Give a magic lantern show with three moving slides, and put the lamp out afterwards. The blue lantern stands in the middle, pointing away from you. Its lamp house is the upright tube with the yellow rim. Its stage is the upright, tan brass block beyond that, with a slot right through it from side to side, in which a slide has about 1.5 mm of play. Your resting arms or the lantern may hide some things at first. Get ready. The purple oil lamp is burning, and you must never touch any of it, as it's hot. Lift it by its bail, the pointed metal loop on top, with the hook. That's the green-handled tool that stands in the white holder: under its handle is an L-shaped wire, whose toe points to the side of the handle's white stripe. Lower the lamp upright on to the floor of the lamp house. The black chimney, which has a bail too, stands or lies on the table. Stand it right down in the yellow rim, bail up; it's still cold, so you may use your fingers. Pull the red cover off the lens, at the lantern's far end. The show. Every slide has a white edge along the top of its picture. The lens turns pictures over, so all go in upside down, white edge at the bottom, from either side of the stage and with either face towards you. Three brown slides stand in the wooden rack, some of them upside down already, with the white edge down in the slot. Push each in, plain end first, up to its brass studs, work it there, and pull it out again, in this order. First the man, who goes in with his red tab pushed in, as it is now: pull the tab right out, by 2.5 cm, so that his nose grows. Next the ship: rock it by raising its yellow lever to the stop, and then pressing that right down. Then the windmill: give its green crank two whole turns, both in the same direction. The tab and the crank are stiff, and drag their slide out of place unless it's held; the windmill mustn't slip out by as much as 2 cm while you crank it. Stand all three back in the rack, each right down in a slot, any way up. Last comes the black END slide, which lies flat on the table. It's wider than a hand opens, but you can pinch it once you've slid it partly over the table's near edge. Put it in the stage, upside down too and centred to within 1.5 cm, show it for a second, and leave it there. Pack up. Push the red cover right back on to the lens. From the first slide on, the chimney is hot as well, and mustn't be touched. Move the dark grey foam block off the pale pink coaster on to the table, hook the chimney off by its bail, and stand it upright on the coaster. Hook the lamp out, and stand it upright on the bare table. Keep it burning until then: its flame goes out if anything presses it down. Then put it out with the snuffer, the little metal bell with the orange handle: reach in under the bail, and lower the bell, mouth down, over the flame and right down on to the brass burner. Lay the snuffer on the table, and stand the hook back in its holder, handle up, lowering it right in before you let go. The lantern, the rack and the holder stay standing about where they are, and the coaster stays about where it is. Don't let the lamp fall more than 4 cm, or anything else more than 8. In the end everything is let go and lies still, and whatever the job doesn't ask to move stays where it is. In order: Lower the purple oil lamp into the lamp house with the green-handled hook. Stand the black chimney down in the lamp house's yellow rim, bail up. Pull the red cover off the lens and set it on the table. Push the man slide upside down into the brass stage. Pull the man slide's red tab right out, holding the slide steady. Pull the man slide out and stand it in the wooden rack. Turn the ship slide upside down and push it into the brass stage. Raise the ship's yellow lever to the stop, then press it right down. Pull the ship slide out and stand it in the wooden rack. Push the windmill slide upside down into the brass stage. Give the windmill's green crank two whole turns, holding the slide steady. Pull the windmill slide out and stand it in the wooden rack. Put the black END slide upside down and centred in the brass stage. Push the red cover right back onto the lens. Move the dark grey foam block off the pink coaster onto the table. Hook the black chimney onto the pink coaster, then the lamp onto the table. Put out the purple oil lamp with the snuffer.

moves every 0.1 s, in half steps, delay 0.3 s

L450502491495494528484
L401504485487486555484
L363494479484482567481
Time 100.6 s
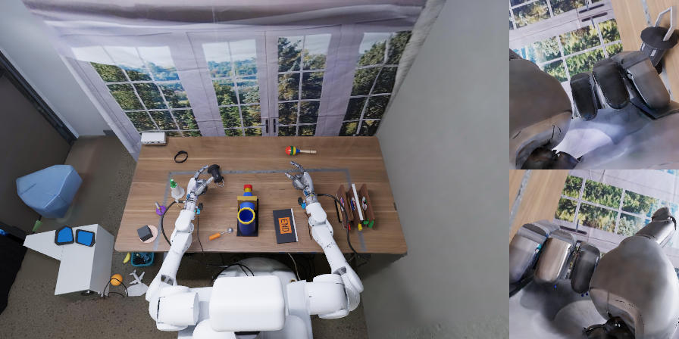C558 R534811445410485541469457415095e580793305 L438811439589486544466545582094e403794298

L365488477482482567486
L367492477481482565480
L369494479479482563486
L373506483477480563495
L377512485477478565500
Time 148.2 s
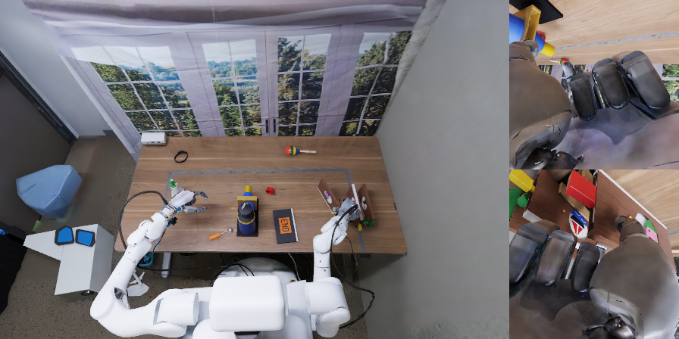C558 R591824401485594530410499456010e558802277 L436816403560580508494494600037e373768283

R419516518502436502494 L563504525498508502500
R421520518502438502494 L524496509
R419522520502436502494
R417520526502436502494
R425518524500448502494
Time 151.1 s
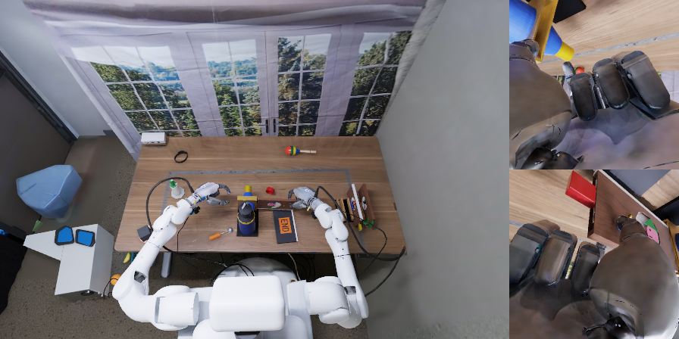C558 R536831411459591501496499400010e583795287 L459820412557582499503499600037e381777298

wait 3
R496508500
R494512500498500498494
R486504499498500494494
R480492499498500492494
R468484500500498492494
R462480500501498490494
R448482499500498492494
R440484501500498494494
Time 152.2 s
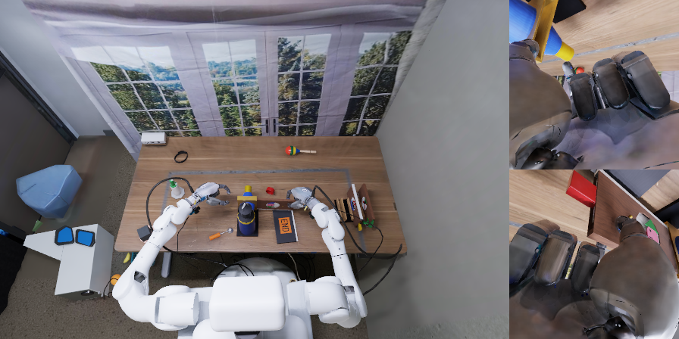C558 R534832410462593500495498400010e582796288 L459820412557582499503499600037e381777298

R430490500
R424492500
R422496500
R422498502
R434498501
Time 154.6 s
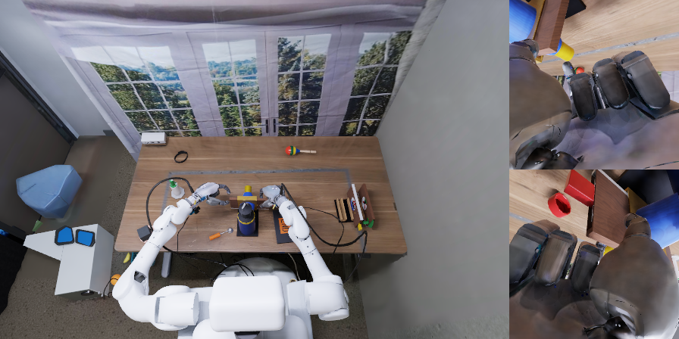C558 R501828411468595500496499400030e568800296 L459821412557582499503499600037e382778298

R550532501499500512500 L526528501
R552534497499500512500 L524524499
R534524496500500506469 L514516499498500498464
R516512497498502500469 L506502500500500498464
R500504498500500500493 L502496502500502500494
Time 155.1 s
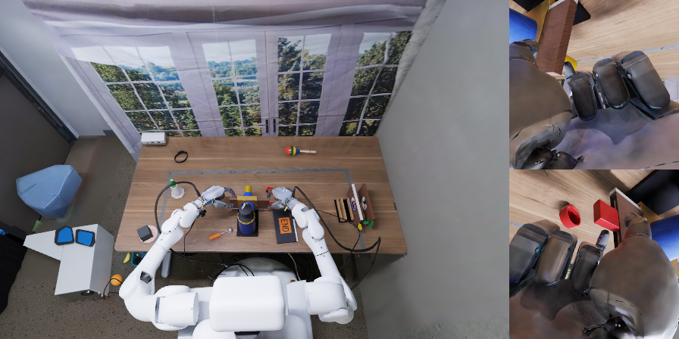C558 R510833411459591500499500400030e574799292 L465828412557582500501499600037e385781298

R498504498500500500493 L502496500500502500494
R498504498500500500493 L502496500500500500494
hold
hold
hold
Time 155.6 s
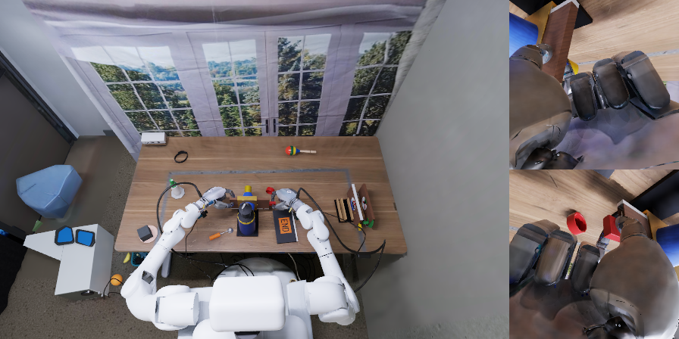C558 R515836411457590500499500400011e576798290 L466831411557582499502500600009e387782299

hold
R508502498
R516502497
R524502497
R528502499
R528502499
R528502499
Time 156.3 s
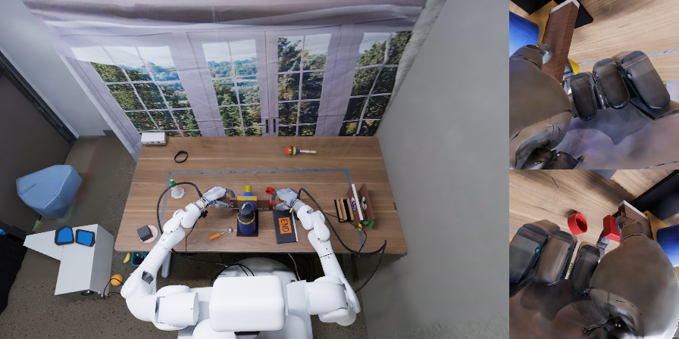C558 R516836411456590501499500400010e576798290 L466830411557582499501500600009e387782299

R528502497
R528502497
R518502499
R514502501
R512502501
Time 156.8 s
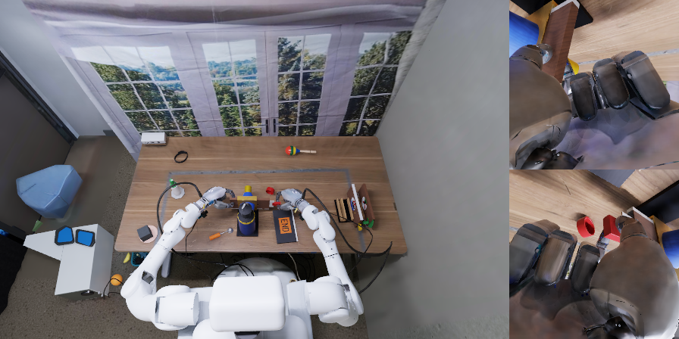C558 R521836411456590501499500400010e579797289 L466830411557582499502500600009e387782299

R512502503
R512502503
R512502501
R512502501
R512502503
R512502503498502498525
R512502503498502498525
R512502503500500498516
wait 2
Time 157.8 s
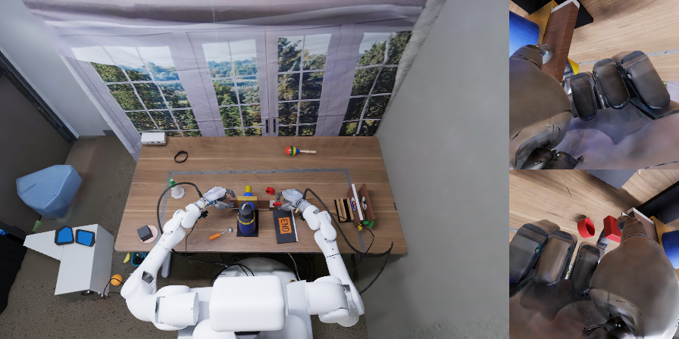C558 R523837410456590500499499400021e580797289 L466830411557582499502500600009e387782299

hold
hold
R474488501500500496500
R452480501499502490500
R430470500501498490500
R428470500501498490500
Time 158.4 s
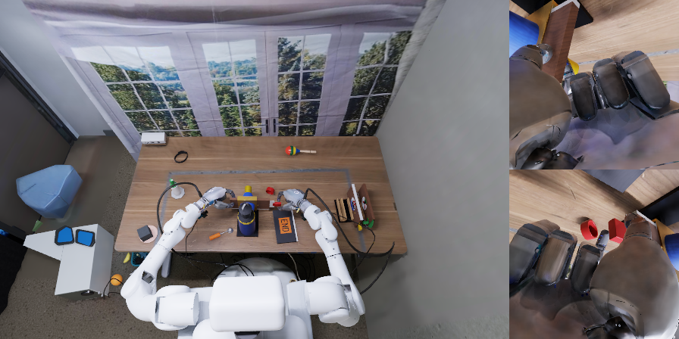C558 R524837411458591500498499400030e579797289 L466830411557582499502500600009e387782299

R432472500501498488500
R430472498501498488500
R444476499500498494500
R454482498
R478492501500498500469
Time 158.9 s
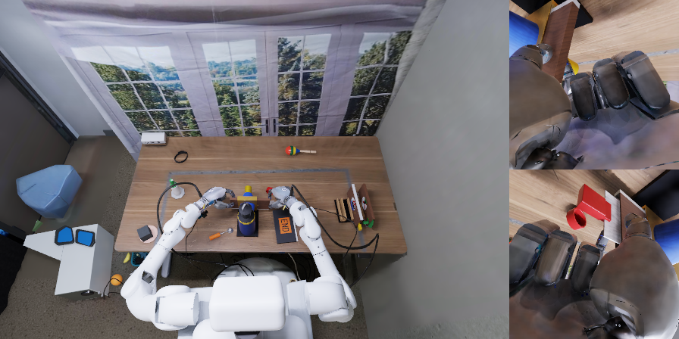C558 R511832411468595500497498400030e573799294 L466830411557582499501500600009e387782299

R488496499500498500469
R496498500500500500493
R496498500500500500493
R496498500502500500493
R496498500
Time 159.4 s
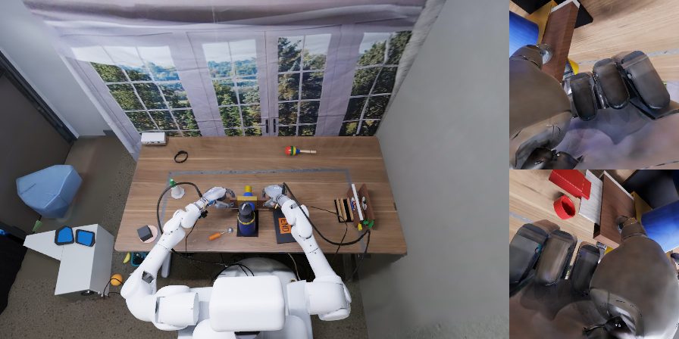C558 R504829411470595499497498400010e570799297 L466830411557582499501500600009e387782299

R496498500
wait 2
L500502500500500500530
L500502500500500500530
L500502500500500500519
hold
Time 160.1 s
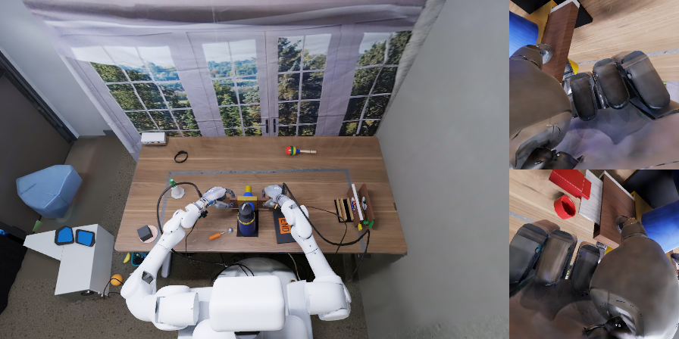C558 R504829411470595500497499400010e569800297 L466830411557582499501500600012e387782299

hold
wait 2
R524500499 L486480499
R546498498 L472460499
R574500500 L462448502
R586502501 L460450502
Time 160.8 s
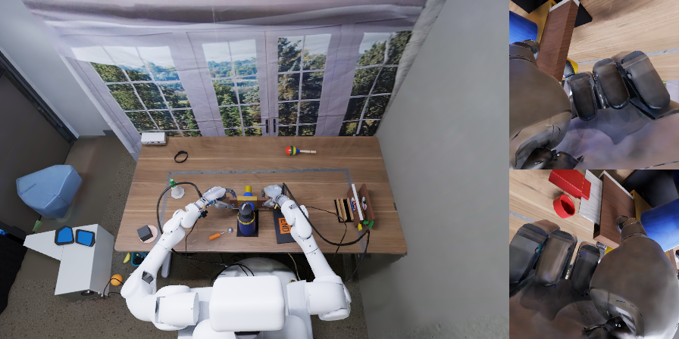C558 R504829411470595500498499400010e570799296 L466830411557582499502500600033e386782299

R598502503 L474472499
R598502503 L488492499
R598504505 L500504496
R598506503 L500502496
R598506499500508496493 L500502496
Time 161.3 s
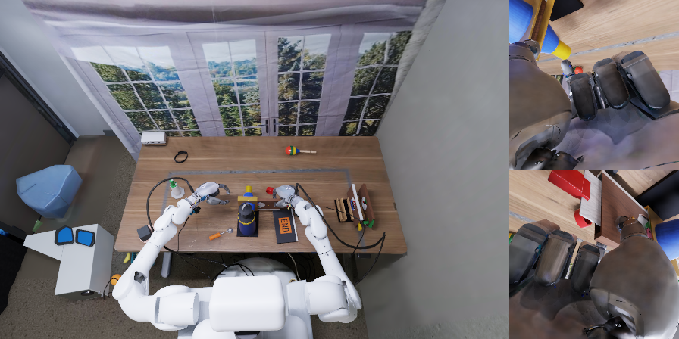C558 R517828410469595499499499400011e578797293 L459820412557582500501499600033e382777297

R600504495500514496493 L500502498
R603496483504538494493e510494430
R610490474510560493493e481506401
R600490459508566496493
R598494457506566500493
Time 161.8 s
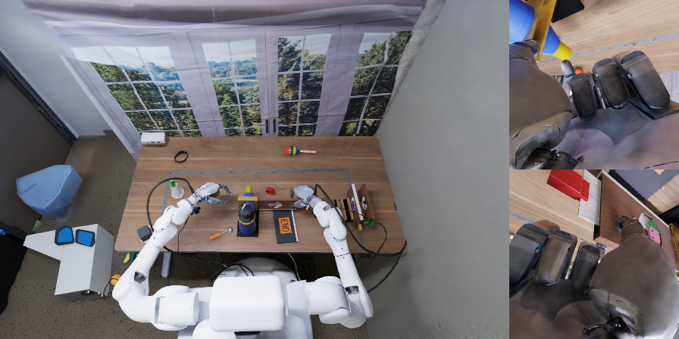C558 R539828410470595502495500400010e586793287 L459820412557582499501500600033e382777297

R600492465504566502493
R596496467502566504493
R596496469500566504493
R596496471498566506493
R599490479498564508493
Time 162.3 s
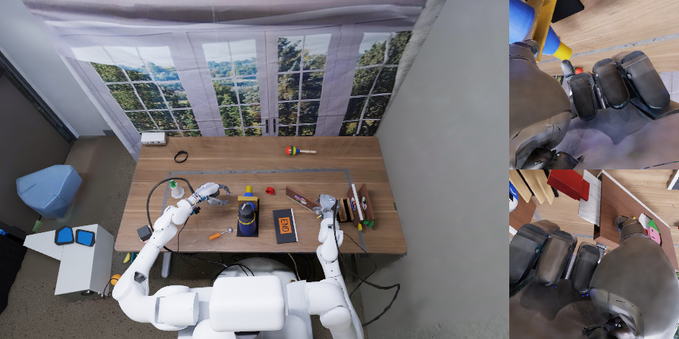C558 R570824402482595525435508425010e574797269 L459820412557582499501500600033e382777297

R603492481498564508493e464518576
R603496483498562508493
R599502487498558508493
R562522493498536506493e445506555
R524540501500512502493e447504515
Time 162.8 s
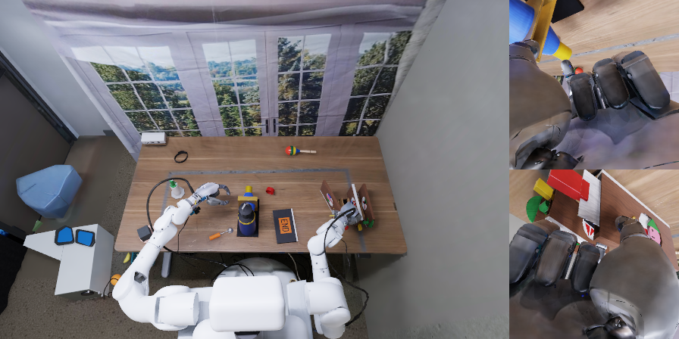C558 R595823395494595530405503469010e562802276 L459820412557582499501500600033e382777297

R504534498
R508514492
R508502496
R504502496
R504504496
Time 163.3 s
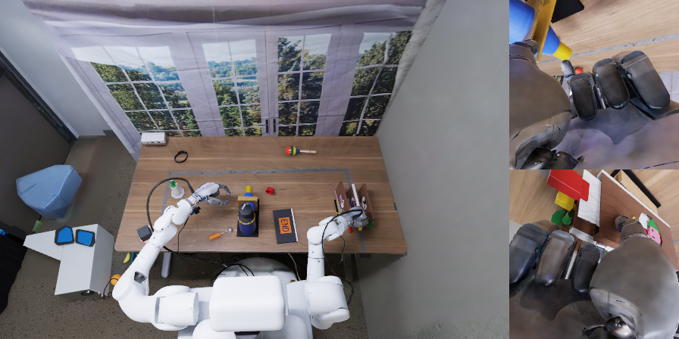C558 R606828394498595531400499495010e551803286 L459820412557582499501500600033e382777297

R504502496
R504502496
hold
hold
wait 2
R502506500502504500494
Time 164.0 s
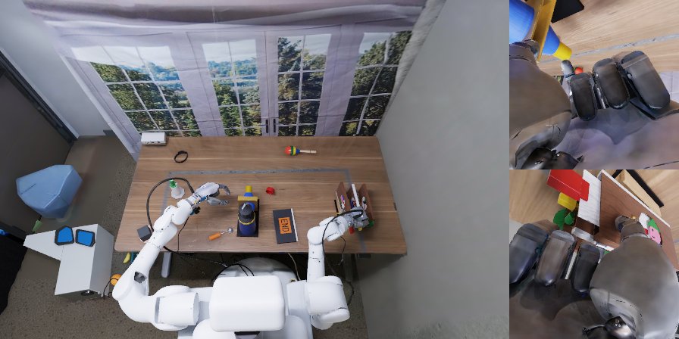C558 R607828393498595530400499495010e552803286 L459820412557582499501500600033e382777297

R502512500504508500494
R498512502504506500494
R496510504e468500502
R496512504e468500500
R498510502
R502508502
R498512502
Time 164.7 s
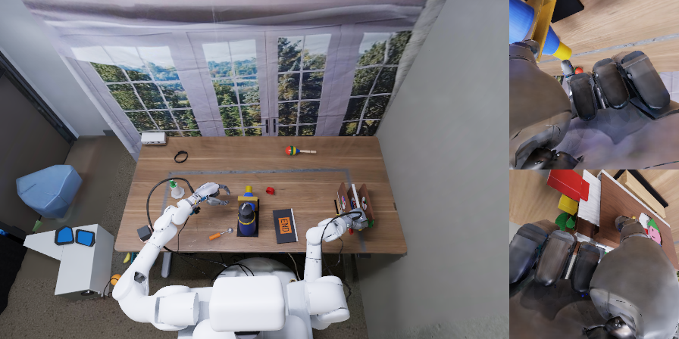C558 R608831393500595532400500498010e548803286 L459820412557582499501500600033e382777297

R498510502
R498512500
R498514500
R498514500
R500514500
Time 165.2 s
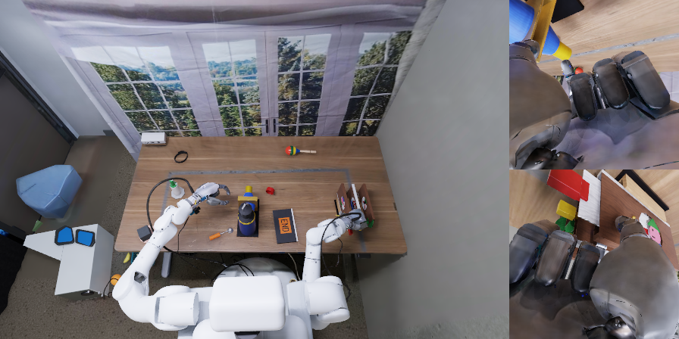C558 R608834393500595532400500499010e546803286 L459820412557582499501500600033e382777297

R500514500
R498512498
R498506498
R500500500
hold
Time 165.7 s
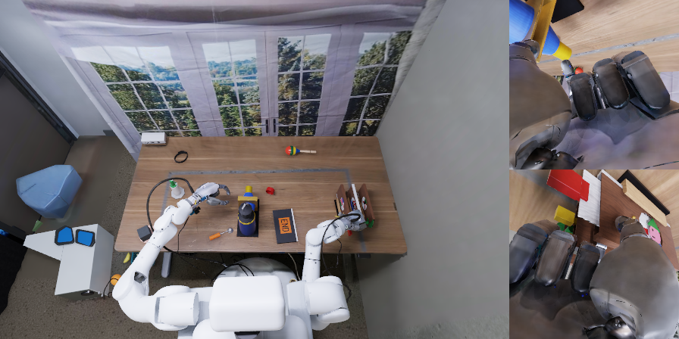C558 R608836393500595532400500499010e545803285 L459820412557582499501500600033e382777297

hold
hold
R500500502500500500527
R500500502500500500527
R500500500500500500518
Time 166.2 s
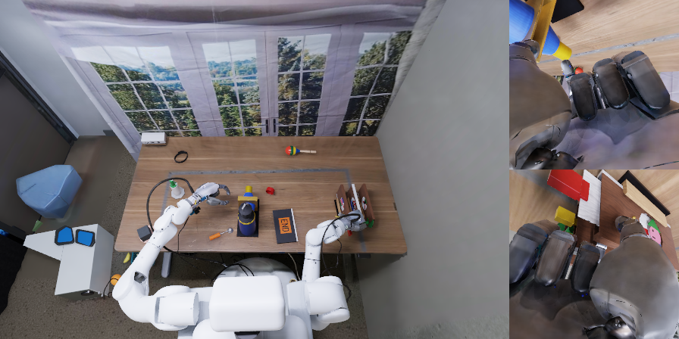C558 R608837393500595532400500499010e545803285 L459820412557582499501500600034e382777297

hold
hold
hold
hold
R500472492
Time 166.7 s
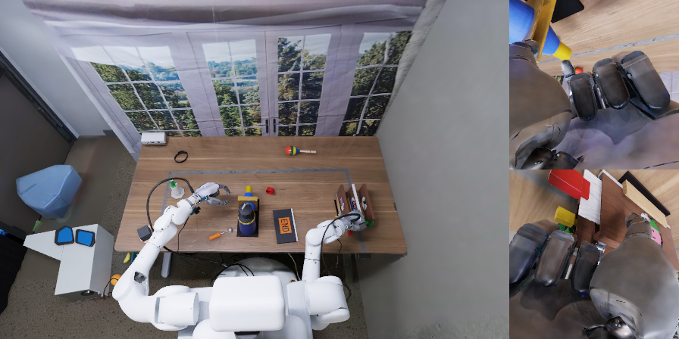C558 R608837393500595532400500499032e546803286 L459820412557582499501500600034e382777297

R499444482
R524426505498498498500
R542428530494496498500
R565468554492496496505
R573518562488496495505
R544528534490498497500
R515508511
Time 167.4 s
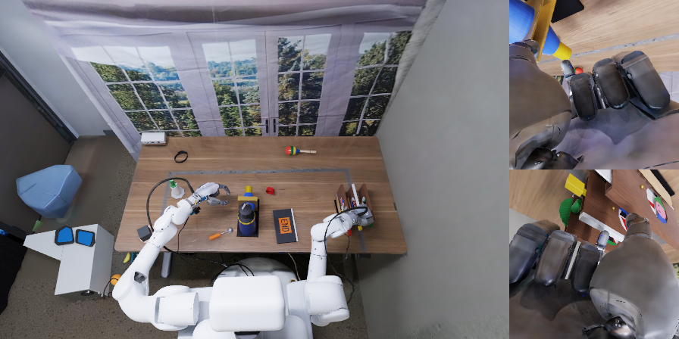C558 R614824395501596529400502497033e551803291 L459820412557582499501500600034e382777297

hold
hold
hold
hold
R498518506
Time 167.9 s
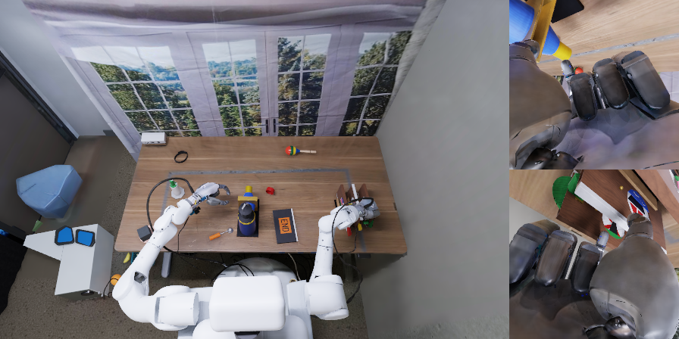C558 R621826401502597524400503495036e556802298 L459820412557582499501500600034e382777297

R498534508
R498540508
R498536506
R500532506
R500530506
R500516504500500502463
R500506500500500502463
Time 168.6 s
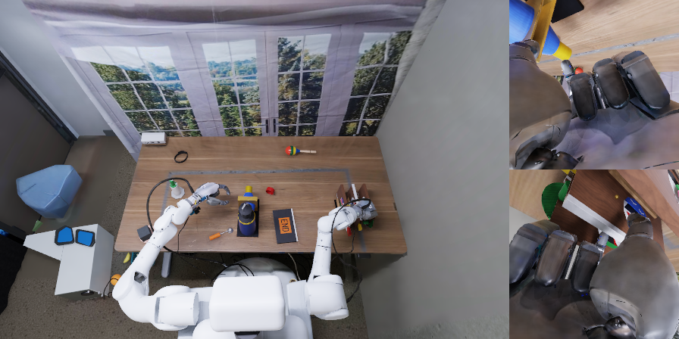C558 R621834403502597524400503495036e555802298 L459820412557582499501500600034e382777297

R502500500500500500494
R500500500500500500494
R500500500500500500494
hold
hold
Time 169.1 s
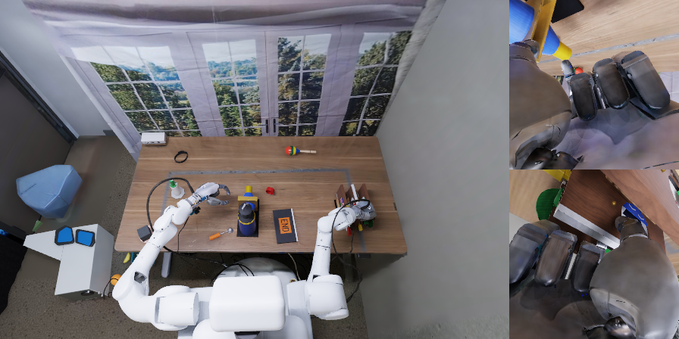C558 R621837404502597524400503495010e554802299 L459820412557582499501500600034e382777297

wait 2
R500476502 L519482515481496481500
R500452502 L536462530460492460500
R505430518520500499494 L548452545454490454500
R508420532538502498494 L550452549454492456500
R508422534552504499494 L556456547454492456500
R506422540564504499494 L558460547452492457500
R496426538568502504494 L564466543450492457505
R492430532566500507494 L566466546450492457505
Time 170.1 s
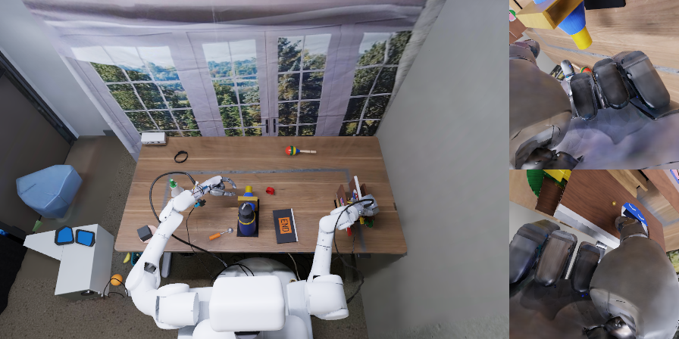C558 R622823409502591542400504496010e553802298 L468812419582553478501536593034e391782308

R483434527564496509494e480502459 L570468542448494459500
R475438527565492511494e498502458 L572468540446494461500
R457446524561486515494 L566468532456496468500
R447454521559484517494 L557472523465498472500
R431460520557480521494e517502481 L529480516483498485500
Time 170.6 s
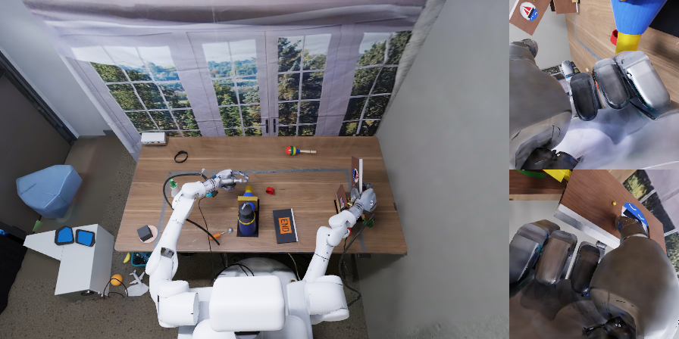C558 R616802421494549587400499494010e543803290 L484805429595506470516573567037e405783322

R419466520555476523494e533504488 L508492506496500496500
R393474520551470525494 L498496504
R375478521547466528494
R367482517539464528494e509500515
R363484515531462528494e515500511
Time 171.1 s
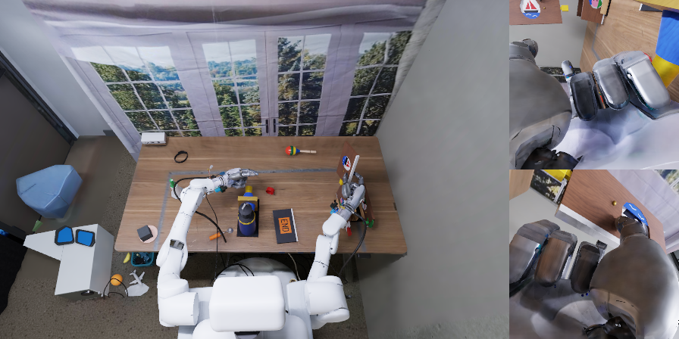C558 R599788427473493596404490473010e544803286 L493801433595486472527581551037e413782329

R357498509517458527494
R354506504507458528494
R358510497492460530494
R360516493482458529494e509500448
R371518485469460526494e525500437
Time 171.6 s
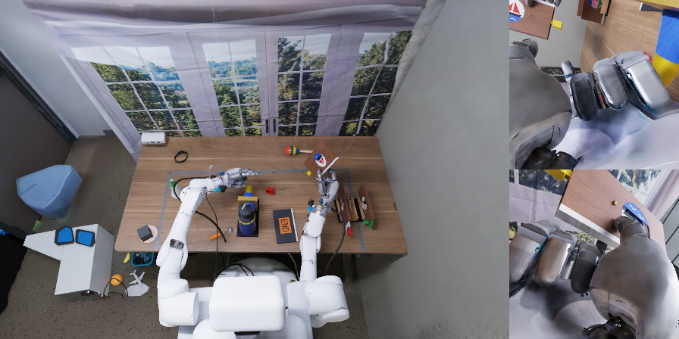C558 R567783430452458577423478440010e544803287 L493801433595486472527581552037e413782329

R375526485457460524494
R403516483461470518494
R433508484467480512494
R452508489468484508494e516502499
R458510492468486508494e517502513
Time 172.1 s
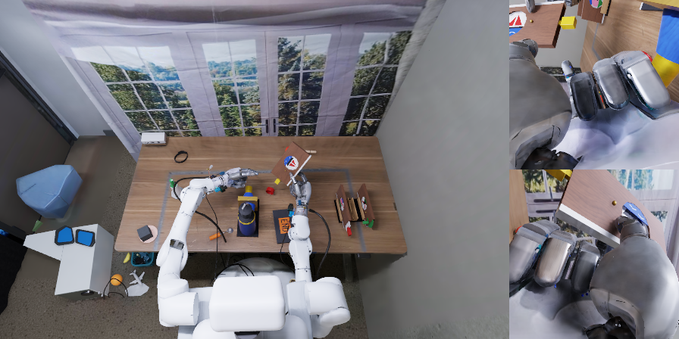C558 R535790429438463569456444430010e544802277 L493801433595486472527581552037e413782329

R462506494470486506494
R464502496470486506494
R484496501484494503494
R500486504
R504496500
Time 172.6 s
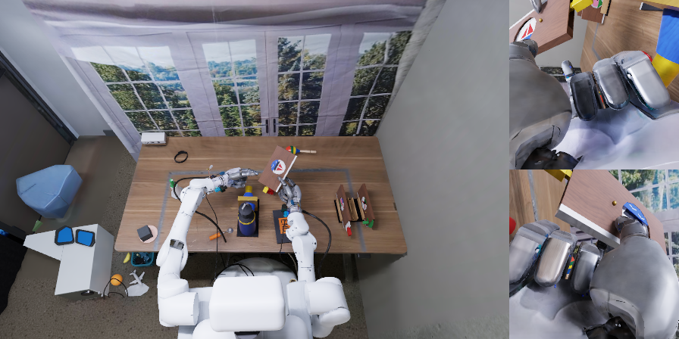C558 R522796427430479568471421446010e546803278 L493801433595486472527581552037e413782329

hold
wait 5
L516496495500498500500
L535494488502496502500
L543494482
L541498482
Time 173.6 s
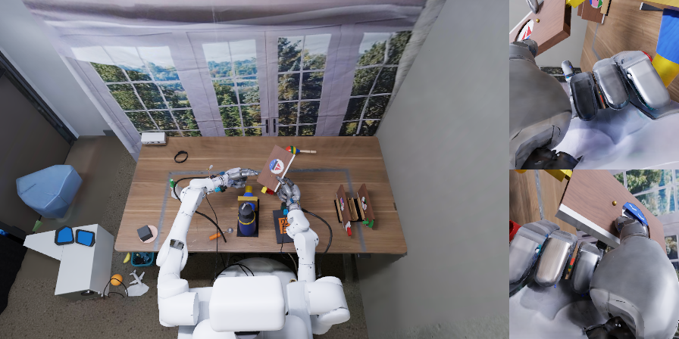C558 R521794427429481568473418449010e544803281 L493801433595486472527581552037e413782329

L535500486
L531500488
L519502491500500500461
L508504494500500500461
L502504496500500500493
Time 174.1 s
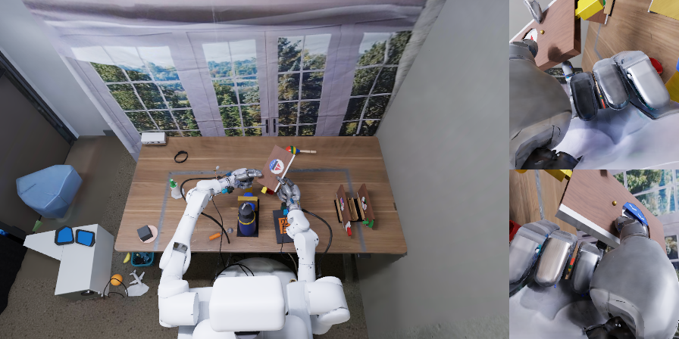C558 R521795427429481568473418449010e544803281 L502798431596487474525581553037e416785327

L502502496500500500495
L502502496498500500495
L502502496498500500495
L502502496
L502502496
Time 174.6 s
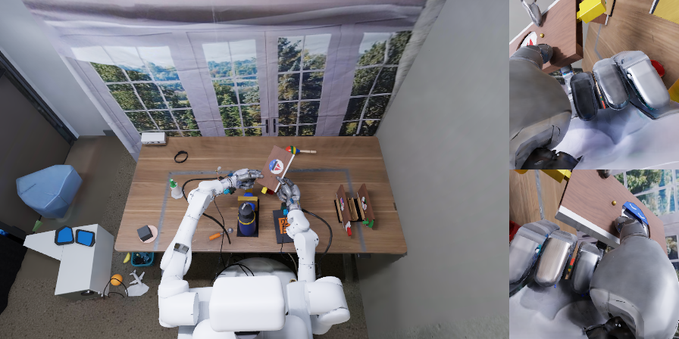C558 R521795427429481568473418449009e544803281 L503799430596487475525581554008e416786326

hold
hold
R500500502500500500534
R500500502500500500534
R500500500500500500521
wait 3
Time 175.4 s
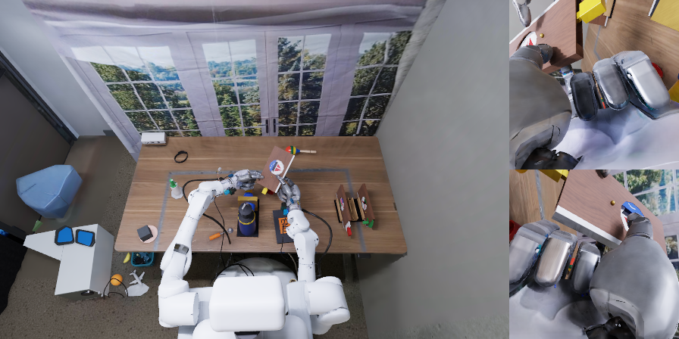C558 R521795427429481568473418449036e544803280 L504799429596487474525581553008e416786326

hold
R517504483
R534510466
R546516456
R546518454
R530510472
R513506489
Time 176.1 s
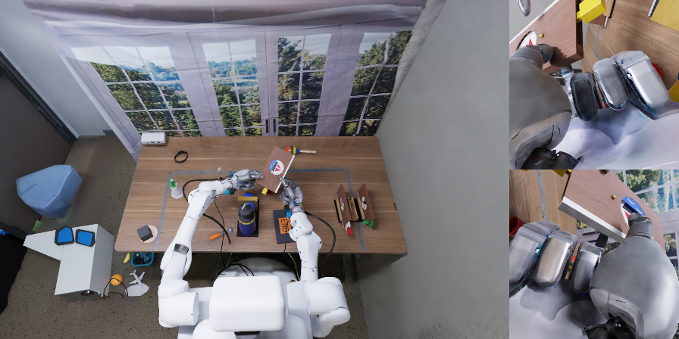C558 R524795424429481568473419449038e546803278 L504799429596487474525581553008e416786326

hold
hold
hold
hold
R525506487509488476500 L449494513521502515495
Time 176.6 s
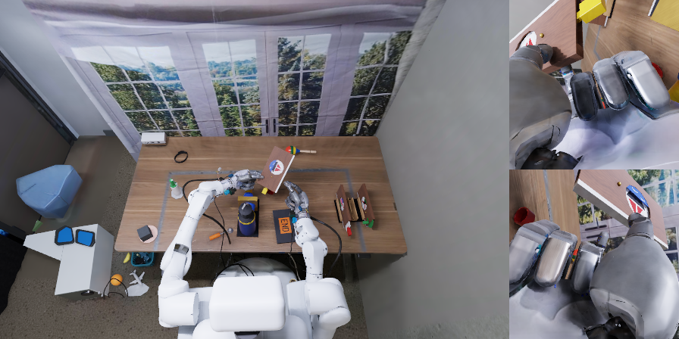C558 R530797418430481569472418449038e548802271 L503799429596487475525581553008e416786326

R551510475518476455500 L398490527540504532495
R576520470521476447500 L368496531542502538495
R574522468521474447500 L369504521538500538495
R572524468521474447500 L371518509532500538495
R574522470521476447500 L370524503530500538495
R572524470521476449500 L370532497530500538495
R572522470521474449500 L370536493528500538495
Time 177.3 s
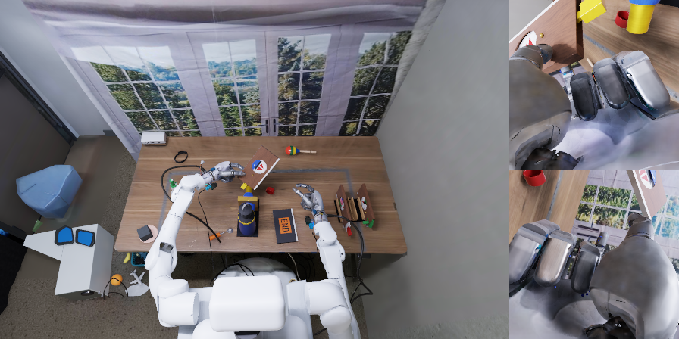C558 R542798412413502549458444428038e575796265 L478798435594522474506565576008e402780324

R574522470521474447500 L373544483528502540495
R578520470521476447500 L373550477528504542495
R578520472521476449500 L378558466528508542495
R576518472521476449500 L384564456528510542495
R571516476519478453500 L401574437530514542495
